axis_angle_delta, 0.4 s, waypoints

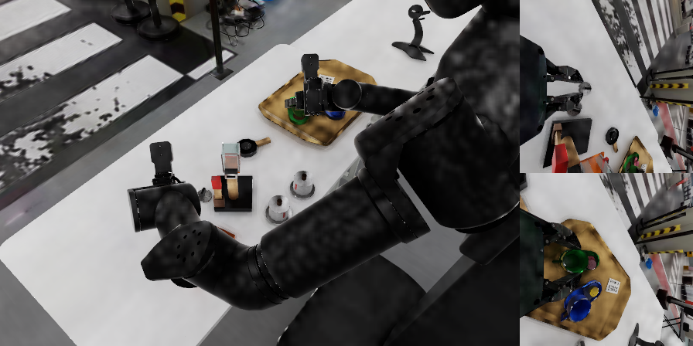R 495 -308 74, 47 -51 -72, -74 -68 0, 60. L 567 209 75, 50 -44 -74, -66 -75 0, 25. Camera 5 535 918, 38 -48 -79, -78 -62 0

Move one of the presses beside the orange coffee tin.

right position: 0.2 0.1 0.5; rotation: 0.75 0.64 -0.18 7.1; gripper: 2.0
left position: 3.0 -3.1 -2.1; rotation: 0.04 -0.12 -0.99 3.5; gripper: 2.5
